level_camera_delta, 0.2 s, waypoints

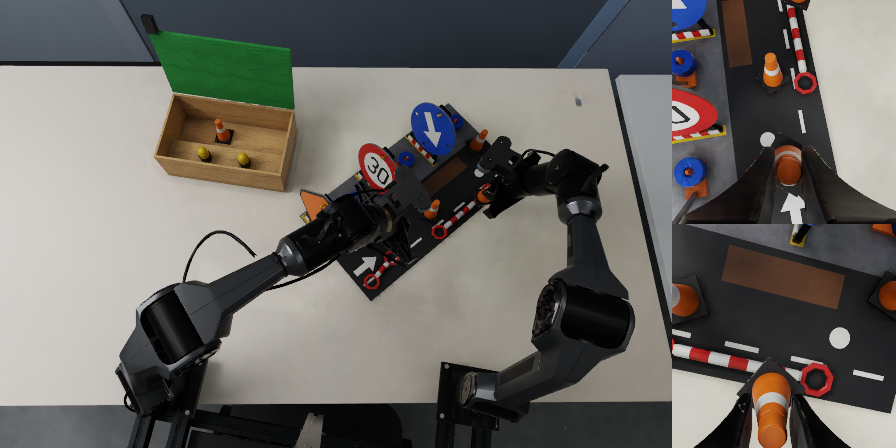R 338 869 352, -24 95 22, 64 -2 77, 20. L 128 775 252, 49 83 28, 51 -1 -86, 16. Camera 970, 1 95 30, 100 -1 0

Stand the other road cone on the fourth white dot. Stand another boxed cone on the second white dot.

R505504528499502501480 L516529507500503501484
